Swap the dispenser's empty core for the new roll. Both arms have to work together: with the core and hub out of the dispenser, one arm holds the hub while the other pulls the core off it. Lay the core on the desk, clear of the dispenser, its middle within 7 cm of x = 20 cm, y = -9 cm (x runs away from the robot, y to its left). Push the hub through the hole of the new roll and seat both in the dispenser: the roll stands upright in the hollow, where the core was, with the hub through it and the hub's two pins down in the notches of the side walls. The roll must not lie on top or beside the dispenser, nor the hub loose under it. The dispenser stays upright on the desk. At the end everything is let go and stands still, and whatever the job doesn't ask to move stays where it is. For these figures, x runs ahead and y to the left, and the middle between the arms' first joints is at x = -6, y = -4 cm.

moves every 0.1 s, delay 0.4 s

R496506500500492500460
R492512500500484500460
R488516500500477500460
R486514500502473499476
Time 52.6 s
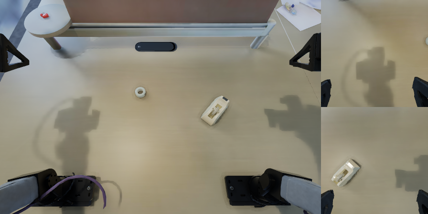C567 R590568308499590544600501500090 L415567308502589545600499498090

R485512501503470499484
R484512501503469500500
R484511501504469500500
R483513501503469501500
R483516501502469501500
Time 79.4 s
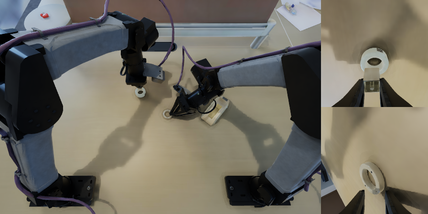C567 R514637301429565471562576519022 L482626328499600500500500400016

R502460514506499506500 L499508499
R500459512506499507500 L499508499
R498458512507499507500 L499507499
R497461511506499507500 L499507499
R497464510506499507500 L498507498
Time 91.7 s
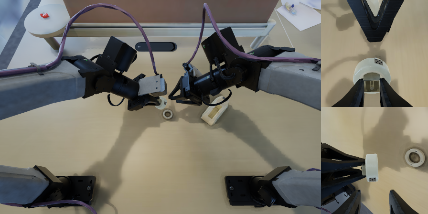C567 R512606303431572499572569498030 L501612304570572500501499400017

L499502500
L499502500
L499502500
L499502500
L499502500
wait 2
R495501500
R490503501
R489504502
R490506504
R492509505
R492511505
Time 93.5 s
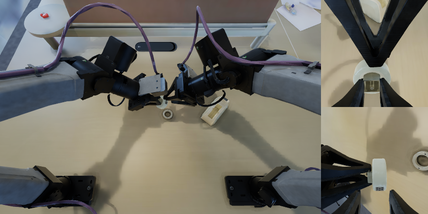C567 R508607303430571500571570500030 L502611304571571501501500400017

R499508503
R499508503
R499508503
R499508502
R500507502
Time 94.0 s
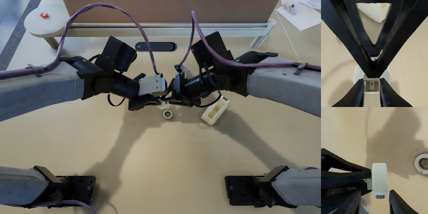C567 R506608304430571500571570500030 L502611304571571501501500400017

R500504501
hold
hold
hold
R500500500500500500495
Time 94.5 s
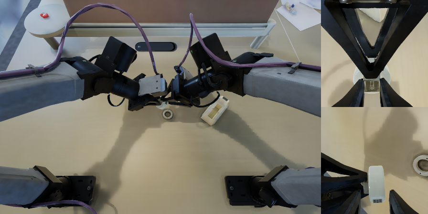C567 R506610304431572500572569499030 L502611304571571501502500400017

R500500500500500500495
R500500500500500500490
R500500500500500500490
R500500500500500500490
R500500500500499500491
R500499500499499501495
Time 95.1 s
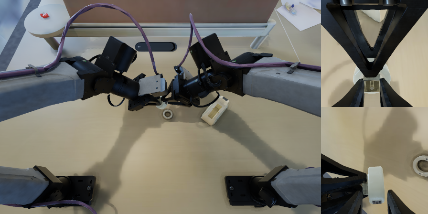C567 R506610304431572500572569499023 L502611304571571501502500400017

R500499500500499501495
R500499500500499501495
R500499500500499501505
hold
hold
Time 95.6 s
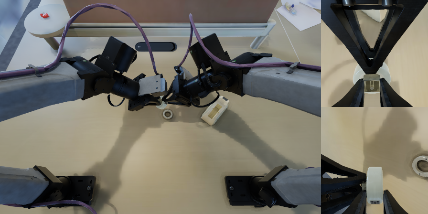C567 R506610304431572500572569499018 L502612304570571501502500400017

R499499499
R499499499
R499499499
R499499499
R499498499
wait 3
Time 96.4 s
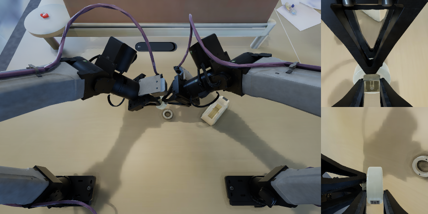C567 R506611304431572499572569499018 L502612304570571501502499400017

hold
L500499501500500500514
L500498501500500500509
L498497501500500500505
L496496500
R501500502 L495496500
R501500502 L494496499
R500500502 L495496499499501500495
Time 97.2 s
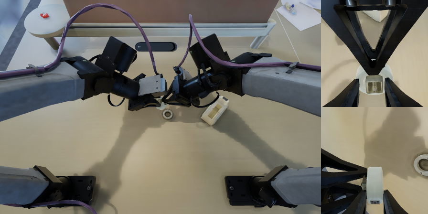C567 R506610303430571498571570499018 L502611304571571501502500400026

R500500502 L496497499500501500495
R501500502 L498498500500500500490
R501500502 L500500501500500500490
L501501501500500500493
L503503501501500500495
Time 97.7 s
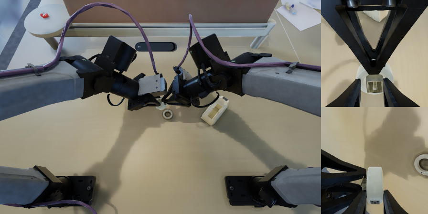C567 R506610304430571498571570499018 L501611304570571500501499400023

L504505501
L505506502
L504506502500499501506
L503505501
L502504501
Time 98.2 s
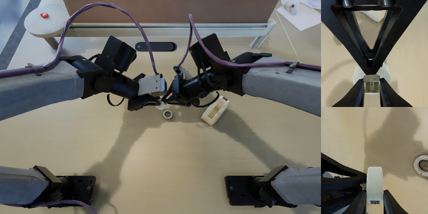C567 R506610304430571499571570499018 L502611303571571500501499400016

L501503501
L501503501
R499498500 L501503501
R498498500 L501503501
R498498500 L500503501
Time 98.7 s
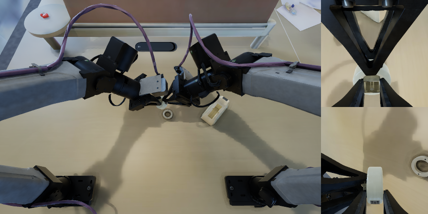C567 R506611304431572499572569499018 L502612304571571500500499400016

R497498500 L500502501
R497497500 L499502501
R497498500 L499502501
R497498500
R497498500
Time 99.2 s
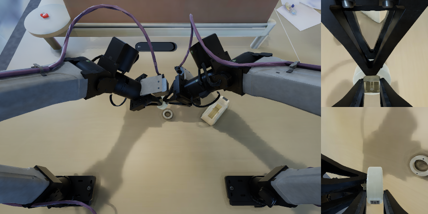C567 R507611304431573500573569498018 L503612304571571500501499400016

R497498500
R497498500
R497498500
R497498500
R497498500 L499501500500500500514
R497497499 L499501500500500500509
R498497500
R498497500 L500501496
R498497500 L500501497
R498497500 L500501497
R498498500 L500501497
R498498500 L497499497
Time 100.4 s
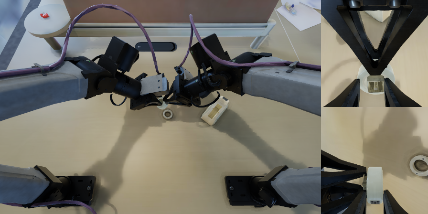C567 R507611304431573499573569498018 L503612305570571502502500400026

R498498500 L495496497
R498498500 L492493496
R498498500 L491491496
R499498499 L492492494
L493493494
R501501498 L494494493
R502501499 L495495494
R502501499 L495495494
R502501499 L495495494
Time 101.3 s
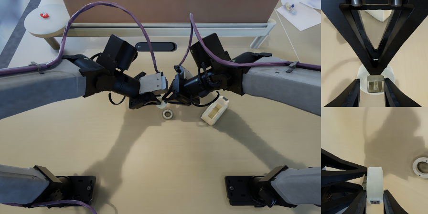C567 R506610305430571500571570499018 L502612305570571502502500400026

R502501500 L496495495
R503502501 L497496496
R504503501500502497500 L499497497
R505504502500502496500 L499498498
R505504502500502496500 L500498498
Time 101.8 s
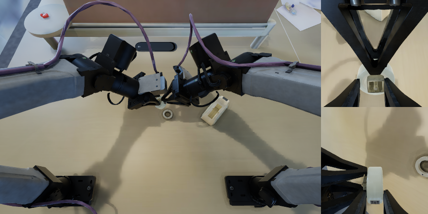C567 R505610304429570498570571500018 L501611305570572501502499400026

R506504503500502496500 L500498498
R506505502500502496500 L501499498
R506505501500502496500 L501500498
R506506501500502497500 L501499499
R505505501500501497500 L502499499
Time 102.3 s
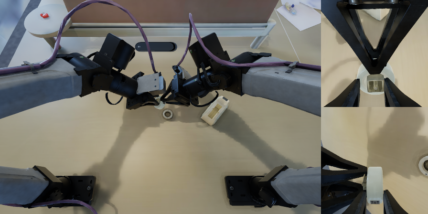C567 R505609304428570498570572500018 L500610304570572501501499400026

R503503500
R503503500
R502501500
hold
hold
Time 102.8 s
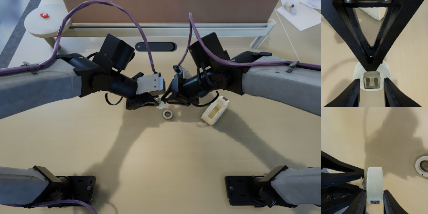C567 R505610304430571499571570499018 L500611304570572500501499400026

hold
L500499501501500500495
L500499501501500500495
L500499501501500500490
L500499501501500500490
L500499501501500500494
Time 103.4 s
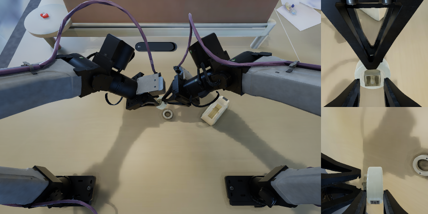C567 R506610304431572499572569499018 L500611304570571500501499400024

hold
hold
hold
hold
L501502500
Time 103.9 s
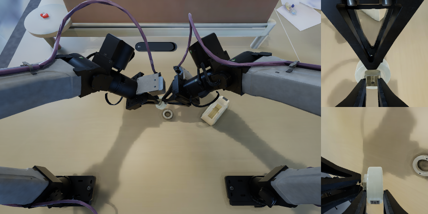C567 R506610304431572499572569499018 L500610304570571500501499400012

L503504500
L504505500
L504507500
L505508499
L505510499
L504510500
L502510500498499502500
L501510500498498502500
L500511500497498502500
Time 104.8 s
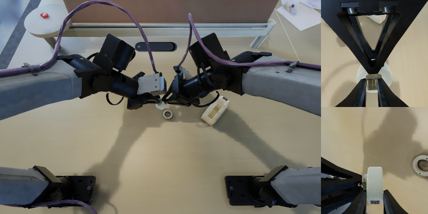C567 R506610304431572499572569499018 L502610304571570501500501400012

L500511500497499502500
L500510500498499503500
L500510500498499503500
L500507500
L500504501
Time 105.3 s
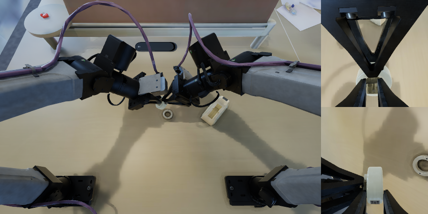C567 R506610304431572499572569499018 L502610304572570501500501400012

L500503501
R498499501 L500502501
R498499501
R498499501
R498499501
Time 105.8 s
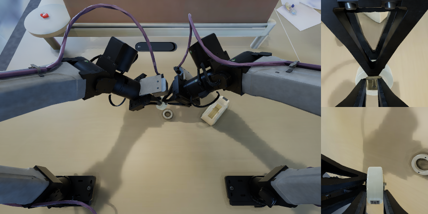C567 R506611304431573498573569499018 L502612304571571501501500400012

R498499501
R498499501
R498499501
R498499501
R498499501
R498498501
R498498501
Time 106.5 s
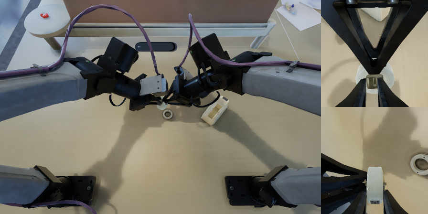C567 R507611304432573499573568498018 L502613304570571501502500400012

R498499500
R499499500
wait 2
L499498498
L497497498
R509499500500505496500 L496495498
R520498500500510490500 L495494499
R531498499500515484500 L494492499
R541501499499519479500 L493490500
R547506498497521476500 L492490499
R552513496495522473500 L492488500
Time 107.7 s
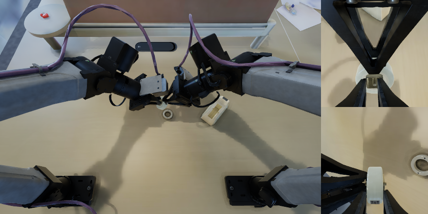C567 R507610304431573500573569497018 L502613304569572501502499400012

R557518493493523470500 L492485502502501497500
R559519491492524468500 L491482503503500496500
R561517491493524468500 L491479503504500496500
R561513492493524468500 L491477503504501496500
R562510493494524468500 L491478503504501496500
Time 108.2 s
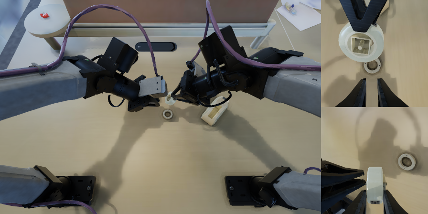C567 R515605305442580513579560487018 L501613303568574498501496400012

R562507493495524468500 L490479503503501496500
R563506492496524468500 L489478503504501496500
R564504490496523468500 L488476502504501496500
R563502490496522468500 L488475502504501496500
R560501490496521470500 L489476502504501496500
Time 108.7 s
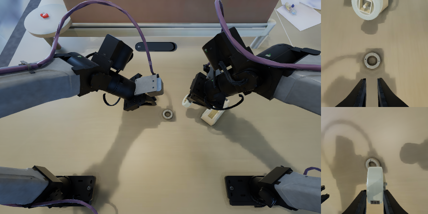C567 R528608304467592520585538465018 L498611303568574498502496400012

R554501490496518473500 L491479502504501496500
R549504490495515475500 L490480502504501496500
R545507490495512477500 L490480502504501496500
R542508491495511478500 L490479502504501496500
R536508491495508480500 L494480502504501496500
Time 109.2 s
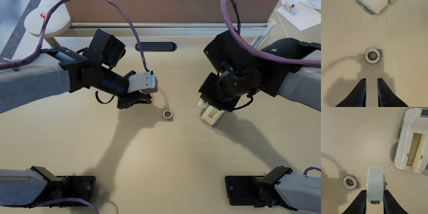C567 R541608304492597522582519445018 L494608303568574499502496400012

R533510490495506482500 L495481502504501496500
R530512490495505483500 L494481502504501496500
R529515489494504484500 L493481502504501496500
R530518488494504484500 L492480502504501496500
R529518488494503484500 L494481502504501496500
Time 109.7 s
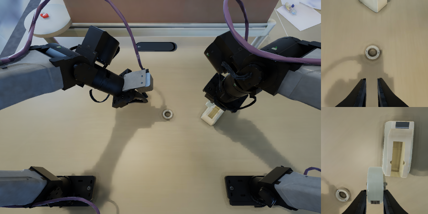C567 R546609304502597523577513437018 L491606303568574498502496400012

R528514489494503484500 L495482502504501496500
R527511490495503484500 L497484501504500496500
R527510491495503484500 L498485502504500496500
R527509490495503485500 L498485502504500496500
R527509490494503485500 L498486502504500496500
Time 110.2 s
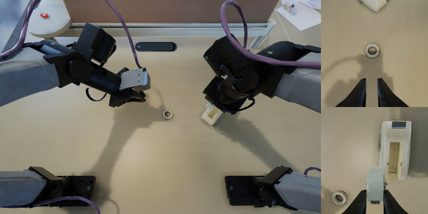C567 R547611303504597522576512437018 L490605303568574498501496400012

R526508489494503486500 L498488502503500496500
R522505490495502488500 L499492501502501497500
R518502492497502491500 L500498500
R512500494498501494500
R507500497499501496500
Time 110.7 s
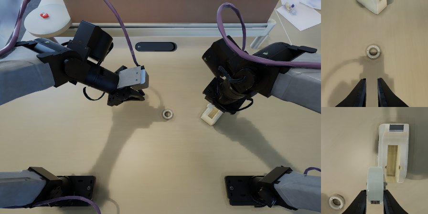C567 R548612304508597522576508436018 L489602304569572500502498400012

R502500498
R500500500
hold
R497500501
R497500501
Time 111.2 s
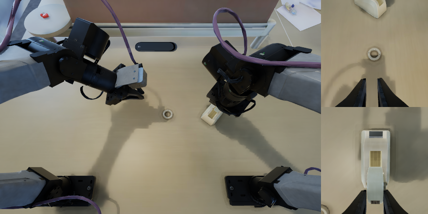C567 R554613301518597518575499434018 L489601304571571500501499400012

R498500501
R498499501
R498499501
R498499501
R499499501
R499499501
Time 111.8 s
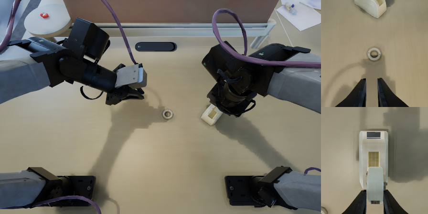C567 R554614301518597518575498434018 L489601304571571500500499400012

R498499501
R498499501
R498499501
hold
R498502501
R497505500
R497508500
R498508499
R499510497
R499510497
R499509496
R499507497
R499506496
R500505496
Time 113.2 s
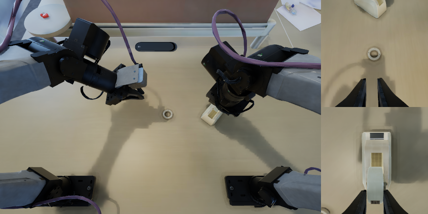C567 R553614302518597519574500433018 L489601304571571500500499400012

R500506496
R500505496
R500503498
hold
hold
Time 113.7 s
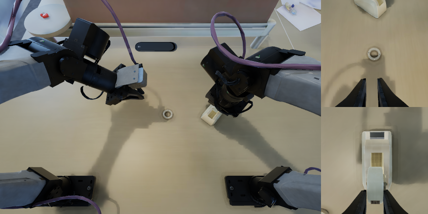C567 R553615302518597519574499433018 L489601304571571500500499400012

hold
R500502500
R500504500
R500505500
R500505500
R499505501
R499505502
R499503502
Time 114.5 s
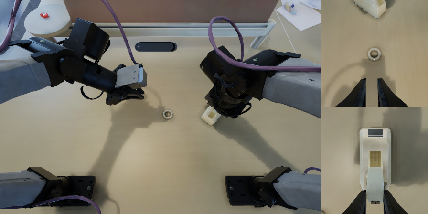C567 R553617301518597518575498433018 L489601304571571500500499400012

R499502501
hold
hold
hold
hold
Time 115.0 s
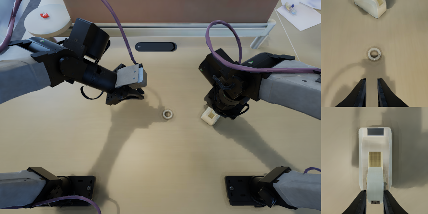C567 R553619302518597518575498433018 L489601304571571500500499400012

R499500500
R499501501
R499503501
R499505501
R500506501
R500507501
R500507501
R500508501
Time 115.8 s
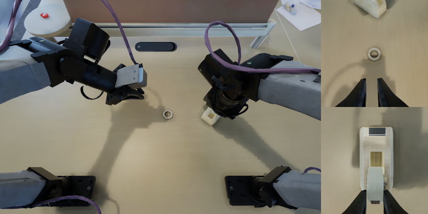C567 R553620302518597518575498434018 L489601304571571500500499400012

R500508501
R500508501
R499508502
R499508502
R499505502
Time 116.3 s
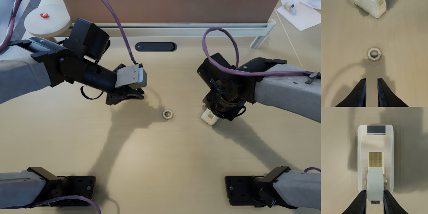C567 R553623301518597517575498434018 L489601304571571500500499400012

R500504501
R500500500
hold
hold
hold
